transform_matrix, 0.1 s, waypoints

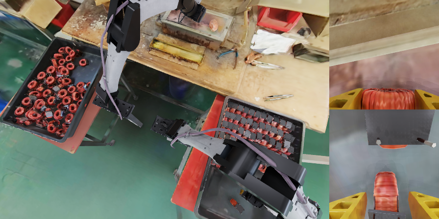R -94 -562 -4, 1 3 -100, -97 23 0, 42. L 575 -41 134, 68 -15 -72, -23 -97 0, 50. Camera -77 -168 654, 23 12 -96, 41 -91 -1
right matrix: -0.234 -0.972 0.006 -0.094 -0.972 0.235 0.028 -0.562 -0.029 0.001 -1.000 -0.004; gripper: 0.042
left matrix: 0.701 -0.226 0.676 0.575 -0.165 -0.974 -0.154 -0.041 0.694 -0.004 -0.720 0.134; gripper: 0.050

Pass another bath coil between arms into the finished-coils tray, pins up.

right matrix: -0.230 -0.973 0.005 -0.095 -0.973 0.230 0.019 -0.567 -0.020 0.000 -1.000 0.057
left matrix: 0.702 -0.221 0.677 0.571 -0.160 -0.975 -0.153 -0.042 0.694 -0.001 -0.720 0.152; gripper: 0.007
